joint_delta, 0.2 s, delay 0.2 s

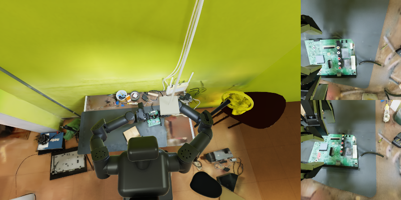R joints -66 -48 87 -88 -135 53 -34, 387 -131 77, -6 41 -91, 15 -90 -41, 49. L joints -49 27 -75 -95 138 16 67, 375 -42 64, 6 -33 -94, 16 -93 33, 70. Camera 13 -34 1352, 40 -2 -92, -5 -100 1

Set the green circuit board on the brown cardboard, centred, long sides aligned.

R497499498518507512518501 L492485497525501516489499
